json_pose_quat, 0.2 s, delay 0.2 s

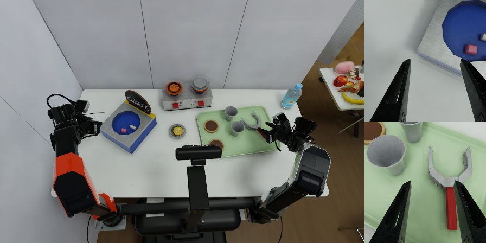R 328 -352 114, 73 47 -50, 55 -84 0, 44. L 303 386 193, 70 -9 -71, -13 -99 1, 53. Camera -169 40 955, 53 -2 -85, -1 -100 1
{"right": {"position": [0.328, -0.352, 0.114], "rotation": [0.142, -0.829, -0.246, -0.482], "gripper": 0.044}, "left": {"position": [0.303, 0.386, 0.193], "rotation": [0.027, 0.923, -0.058, 0.379], "gripper": 0.053}}

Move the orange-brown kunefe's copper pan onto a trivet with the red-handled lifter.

{"right": {"position": [0.296, -0.400, 0.107], "rotation": [0.145, -0.828, -0.244, -0.484], "gripper": 0.043}, "left": {"gripper": 0.054}}
